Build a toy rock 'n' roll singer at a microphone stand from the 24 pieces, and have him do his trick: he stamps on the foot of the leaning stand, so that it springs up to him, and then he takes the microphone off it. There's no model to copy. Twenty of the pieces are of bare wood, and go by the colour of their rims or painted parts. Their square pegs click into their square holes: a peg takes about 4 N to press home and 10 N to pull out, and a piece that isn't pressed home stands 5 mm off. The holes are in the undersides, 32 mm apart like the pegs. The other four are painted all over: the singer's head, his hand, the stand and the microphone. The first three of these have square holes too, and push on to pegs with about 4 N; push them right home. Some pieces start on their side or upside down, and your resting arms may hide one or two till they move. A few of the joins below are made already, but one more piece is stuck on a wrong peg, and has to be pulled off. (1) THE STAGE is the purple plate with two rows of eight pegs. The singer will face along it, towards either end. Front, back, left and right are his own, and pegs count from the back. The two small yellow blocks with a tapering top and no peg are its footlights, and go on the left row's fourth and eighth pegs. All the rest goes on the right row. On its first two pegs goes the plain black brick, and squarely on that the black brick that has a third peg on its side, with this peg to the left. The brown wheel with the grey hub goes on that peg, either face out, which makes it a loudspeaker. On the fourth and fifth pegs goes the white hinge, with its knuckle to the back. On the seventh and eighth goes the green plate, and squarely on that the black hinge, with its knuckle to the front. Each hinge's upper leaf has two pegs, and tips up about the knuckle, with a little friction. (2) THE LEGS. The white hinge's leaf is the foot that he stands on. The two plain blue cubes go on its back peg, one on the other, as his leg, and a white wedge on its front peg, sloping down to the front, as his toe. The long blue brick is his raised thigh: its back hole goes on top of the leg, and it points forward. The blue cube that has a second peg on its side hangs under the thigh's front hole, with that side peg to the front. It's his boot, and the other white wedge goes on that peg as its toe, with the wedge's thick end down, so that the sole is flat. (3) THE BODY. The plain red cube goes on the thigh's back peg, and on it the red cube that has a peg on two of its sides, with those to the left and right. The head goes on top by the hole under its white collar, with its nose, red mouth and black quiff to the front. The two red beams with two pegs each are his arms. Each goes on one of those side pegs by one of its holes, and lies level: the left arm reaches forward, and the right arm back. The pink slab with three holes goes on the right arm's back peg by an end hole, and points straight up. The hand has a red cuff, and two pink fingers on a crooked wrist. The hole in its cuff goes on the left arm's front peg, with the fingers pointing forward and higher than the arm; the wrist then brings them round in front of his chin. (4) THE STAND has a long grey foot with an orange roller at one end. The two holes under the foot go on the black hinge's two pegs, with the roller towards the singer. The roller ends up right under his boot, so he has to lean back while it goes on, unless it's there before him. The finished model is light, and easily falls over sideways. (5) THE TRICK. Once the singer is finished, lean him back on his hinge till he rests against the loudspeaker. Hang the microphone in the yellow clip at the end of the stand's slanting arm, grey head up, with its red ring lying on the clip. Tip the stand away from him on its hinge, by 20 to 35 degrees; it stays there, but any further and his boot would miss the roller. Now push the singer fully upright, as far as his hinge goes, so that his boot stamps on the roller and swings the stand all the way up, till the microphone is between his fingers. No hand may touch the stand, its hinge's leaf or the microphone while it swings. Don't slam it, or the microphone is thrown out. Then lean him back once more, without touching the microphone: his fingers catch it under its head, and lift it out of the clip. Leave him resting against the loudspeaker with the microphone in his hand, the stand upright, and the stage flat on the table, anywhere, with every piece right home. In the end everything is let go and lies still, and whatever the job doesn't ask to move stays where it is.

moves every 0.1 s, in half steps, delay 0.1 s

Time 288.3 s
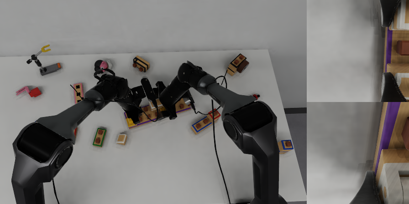C565 R509712339453587484533500406063 L494707339524597510534502406031

R528576469485498487490 L520396543527498485490
R526576469485498487490 L520416543525498485490
R526576469485498485490 L507468518510498494490
R517552479488498489490 L500500498496500500490
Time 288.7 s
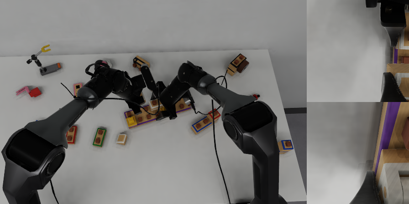C565 R510712339453587484533500405063 L497693345530593523534512407031

R511534486492500494490 L496506490492500502490
R506522490496500496490 L495510484488500503490
R506518492496500498490 L495512484488500503490
R506516492 L493520484488500503490
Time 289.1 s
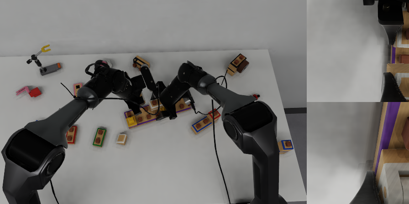C565 R510712339453587484533500405063 L497693343529594520534509406031

R504514494 L493526486488500505490
R502510494498500498490 L491530484488500505490
R502508496 L491530484488500505490
R502506496 L491528484488500505490
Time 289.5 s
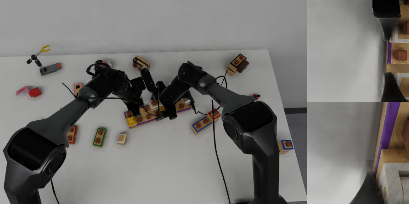C565 R510712339453587484533500405063 L496696342528595517534507406031

R500504498500500500490 L491528484488502505490
R500502498 L489528483488502505490
R500500500 L489528483490502506490
R500500500 L491524486492502506490
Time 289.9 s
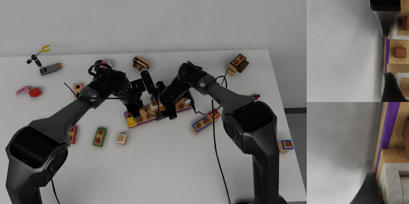C565 R510712339453587484533500405063 L496698341526595514534504406031

L493518488492502504490
L492514492494502504490
L494514492494502504490
L494512492494500504490
L494512492494500502490
L494510492494500502490
L496510492
L494510492494502502490
L494510492494502502490
L496510492
L496510492
L496510494
L496510492
L496510494
L496510494
L496510494
L496510494
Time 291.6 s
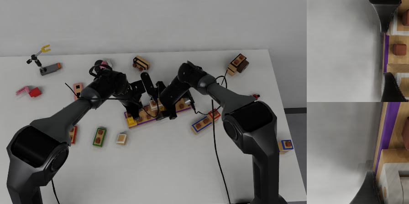C565 R510712339453587484532500405063 L495699340525596513534504406031

R500500500500500500520 L496508494
R500500500500500500520 L496506494
R498500500500500500513 L498502496
L500502498
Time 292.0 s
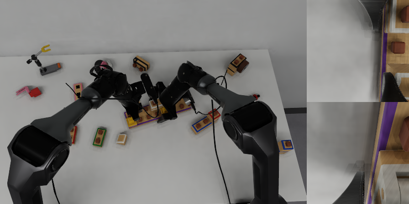C565 R510712339454587483533499406082 L495700340525596511533503406031

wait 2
R508476510504502502500 L502488504502500500490
R515454517504504504500 L502472508506500500490
R527436519504504504500 L514464509504502500490
R535426522504502502500 L526458509500502502490
R546438544514504501500 L542456510500502504490
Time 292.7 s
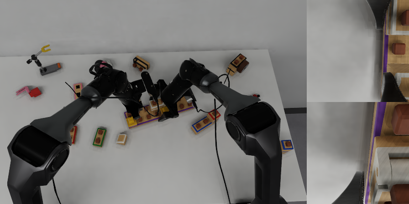C565 R512706340453586483533500406082 L496696341525596512532504405031

R551450563522504501500 L550464508
R554460575528506499500 L552470510498502504490
R541470560524504501500 L536480508
R543472562526504499500 L530492505
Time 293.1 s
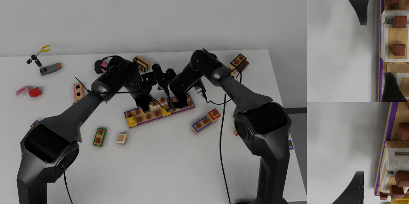C565 R520700348453588491531507405082 L505691343524596511531503405031

R549470568528504499500 L530502503500500504490
R558466579532506498500 L534506506
R545470564526504499500 L526504503
R549470560526502497500 L514508503
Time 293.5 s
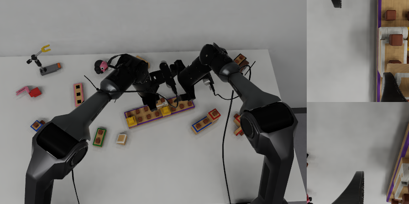C565 R527698357455589502529517406082 L510692344523597511530504405031

R555466563528502495500 L504514504498496500490
R565462571532504494500 L502520506
R551466557526504495500 L500514504
R553464555528502495500 L502508504
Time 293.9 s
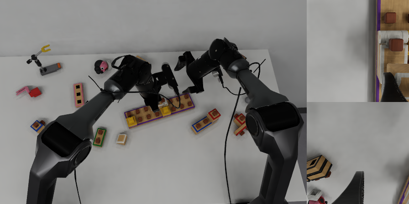C565 R535695364457589512528526408082 L510694344522597509530502405031

R561462555528500493500 L502502504
R573456564533500490500 L502500504
R556462551526500493500 L502500504
R558460545526500491500 L502502504
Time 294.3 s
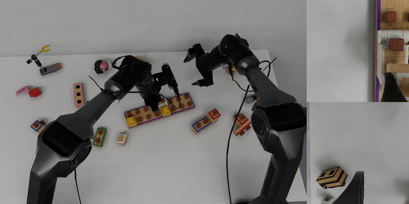C565 R543691371461589522530535411082 L510695344522597509530502405031

R566456545529498489500 L502502504
R576450550531498487500 L502500504
R586446548533496484500
R588442544533496482500
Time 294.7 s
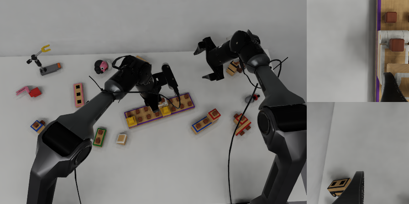C565 R553687376465588531533543416082 L510695344522597509530502405031

R586440540531494479500
R587438530529488477500
R589436520527484475500
R582440512523484477500
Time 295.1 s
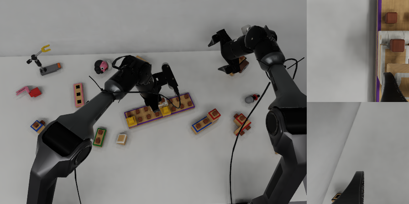C565 R566680381472587540543549424082 L510694344522597510531502405031

R578440502521478473505
R578438492521474471505
R556450493517478477500
R553454489513476477500
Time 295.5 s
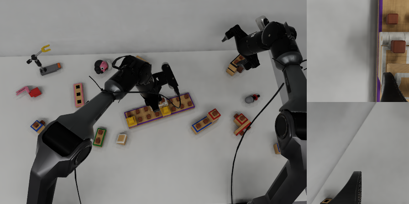C565 R577672380478587545558549434086 L510694344522597510531503405031

R553460483511470475500
R557458477511464471500
R557452475514462469500
R553458473512460469500
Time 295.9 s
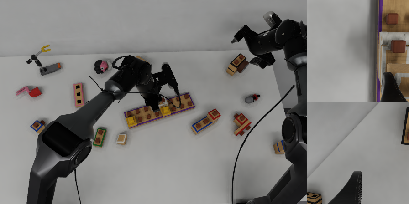C565 R584668377481588545574542448086 L510695344522597510531502405031

R549464472510460468500
R549470472507460470500
R547472472507460470500
R545472474507458470500
